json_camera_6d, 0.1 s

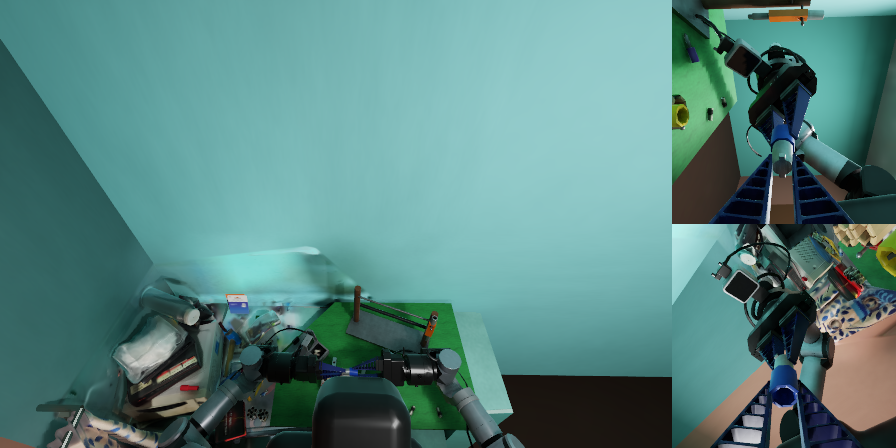R 60 456 987, -100 -1 3, -1 100 0, 22. L 20 456 989, 100 0 -2, -2 -70 -71, 18. Camera 1267, -2 -71 -71
{"right": {"position": [0.060, 0.456, 0.987], "rotation": [0.028, -0.003, 1.000, -0.005, 1.000, 0.004], "gripper": 0.022}, "left": {"position": [0.020, 0.456, 0.989], "rotation": [0.016, -0.712, 0.702, -0.019, -0.702, -0.712], "gripper": 0.018}}

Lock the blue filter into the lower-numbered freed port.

{"right": {"position": [0.060, 0.457, 0.986], "rotation": [0.029, -0.004, 1.000, -0.006, 1.000, 0.004], "gripper": 0.000}, "left": {"position": [0.020, 0.456, 0.989], "rotation": [0.024, -0.712, 0.701, -0.018, -0.702, -0.712], "gripper": 0.032}}
